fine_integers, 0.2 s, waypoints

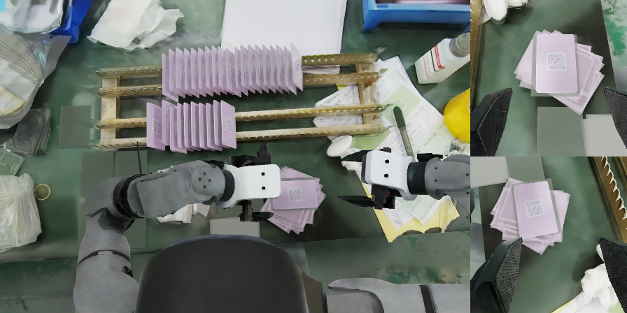R 175 -197 107, 13 70 -70, 98 -18 0, 60. L 160 -67 95, -2 -69 -72, -100 1 2, 75. Camera 105 -4 696, 19 -1 -98, -4 -100 0
17502,-19696,10724,-19334,-16113,-8045,5982,16042,-6702,9458,17664,-17661,6920,7511

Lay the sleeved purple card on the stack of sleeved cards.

done
